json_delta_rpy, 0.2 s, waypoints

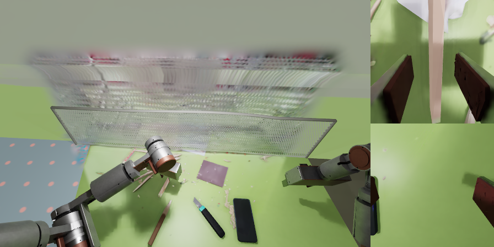R 382 -426 164, 25 1 -97, -1 -100 -1, 84. L 470 95 55, 13 -4 -99, -36 -93 -1, 36. Base. Camera 61 -1 814, 71 1 -71, 1 -100 -1

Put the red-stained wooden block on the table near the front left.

{"left": {"position": {"x": -1.1, "y": -1.4, "z": -5.6}, "rotation": {"roll": 0.7, "pitch": 2.1, "yaw": -1.4}}, "base": {"forward": -0.1, "left": 0.0, "turn_left": 0.0}}
